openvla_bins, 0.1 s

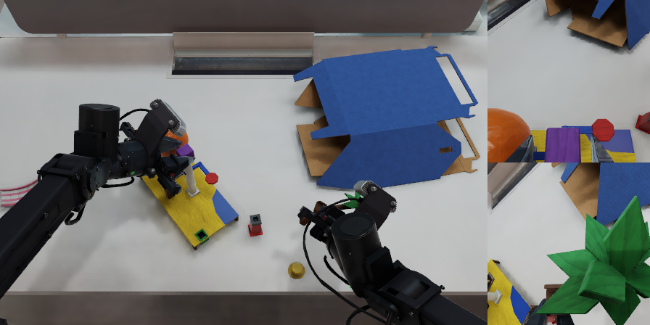R 143 88 790, -16 -39 90, 78 51 36, 11. L -111 -18 822, 65 -12 75, 61 67 -42, 41. Camera 867, -1 -53 -85

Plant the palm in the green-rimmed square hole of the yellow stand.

121 128 125 134 129 116 0 128 128 128 128 128 128 120
